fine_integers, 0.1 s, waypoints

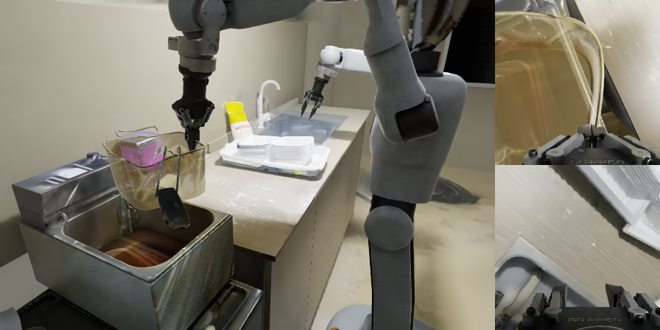R 450 -459 306, 28 20 -94, 72 60 34, 44. L 442 512 434, 14 -1 -99, -42 -91 -5, 3. Camera 10 1097 685, 41 -83 -37, -90 -44 0
45018,-45918,30586,12514,26576,4493,4414,44208,51153,43380,-30400,6715,-2189,251

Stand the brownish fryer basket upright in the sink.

44780,-43806,32661,11499,26765,4446,4296,43309,47571,43045,-30035,8982,-2095,0
